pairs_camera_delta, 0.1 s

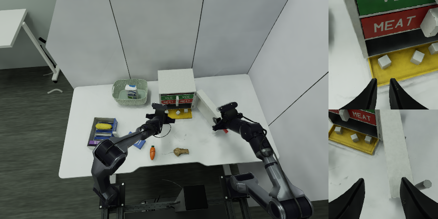R 259 40 894, -28 -17 95, 90 -38 20, 41. L -6 30 1051, 19 -22 96, 97 18 -15, 14. Camera 1038, -2 -48 -88

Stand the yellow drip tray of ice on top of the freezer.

R: rotation rx=+0.0 ry=+0.1 rz=+0.0 grip=-1 | L: position x=-7 y=+19 z=+20 rotation rx=+0.6 ry=-7.3 rz=-12.1 grip=+1
